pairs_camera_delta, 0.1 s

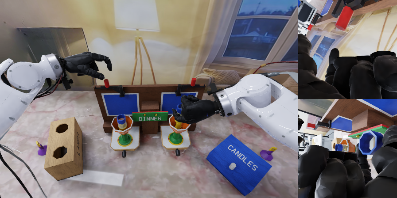R 121 37 607, -22 4 98, 95 -21 22, 32, tips -18 -127 181, -14 -172 183, -18 -134 104, -4 -136 98, 14 -135 95. L -158 -95 589, 92 39 -2, 29 -66 69, 39, tips 4 128 197, 6 179 186, 1 131 108, 14 131 99, 30 132 94. Camera 723, 0 -71 -70

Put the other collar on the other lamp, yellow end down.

R: position x=+3 y=-2 z=+5 rotation rx=+0.4 ry=+0.0 rz=-0.7 grip=-32 thumb thumb_x=+0 thumb_y=-1 thumb_z=+0 index index_x=+0 index_y=+0 index_z=+0 | L: position x=-2 y=-4 z=+4 rotation rx=+0.9 ry=-0.3 rz=-1.0 grip=-1
